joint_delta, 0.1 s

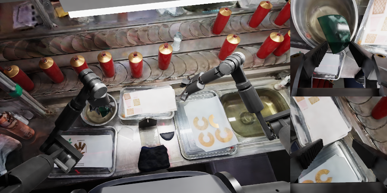R joints -57 63 67 -100 53 97 -28, 515 -219 273, 20 36 -91, 87 -49 0, 73. L joints -120 -97 136 -99 -20 124 -60, 455 181 262, -1 -1 -100, 8 -100 1, 55. Camera 70 15 1171, 44 -5 -90, -11 -99 0

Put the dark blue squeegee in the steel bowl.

R564549416477474625531496 L493536464543505453516459
